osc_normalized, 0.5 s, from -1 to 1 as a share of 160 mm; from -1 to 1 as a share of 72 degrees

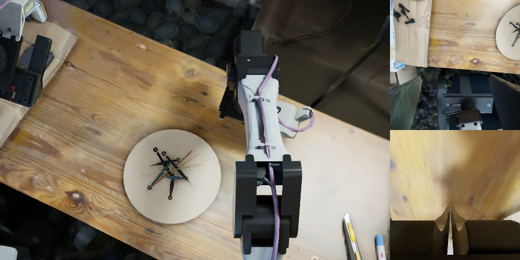R 460 -26 18, 6 0 -100, -100 0 -6, 2. L 271 279 327, 49 2 -87, 2 -100 -1, 87. Camera 20 -113 1111, 33 12 -94, 35 -94 0

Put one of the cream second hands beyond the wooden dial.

[-0.001, -0.004, 0.003, 0.000, 0.000, 0.000, 0.96, 0.000, 0.000, 0.000, 0.000, 0.000, 0.000, -1.00]
